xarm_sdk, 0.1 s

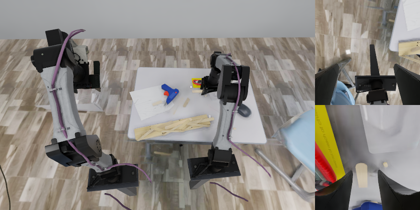R 428 -281 13, -1 0 -100, -100 8 1, 40. L 274 275 317, 45 0 -89, -1 -100 -1, 87. Camera -165 26 863, 52 -3 -85, -9 -100 -3
right.set_servo_cartesian([427.6, -280.7, 12.7, 179.3, 0.2, -94.4])
right.set_gripper_position(388)
left.set_servo_cartesian([274.2, 274.5, 316.9, -179.2, -26.9, -1.1])
left.set_gripper_position(848)

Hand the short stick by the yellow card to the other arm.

right.set_servo_cartesian([427.9, -280.8, 12.8, 179.4, 0.1, -94.4])
right.set_gripper_position(354)
left.set_servo_cartesian([274.5, 274.5, 317.1, -179.2, -27.0, -1.2])
left.set_gripper_position(849)
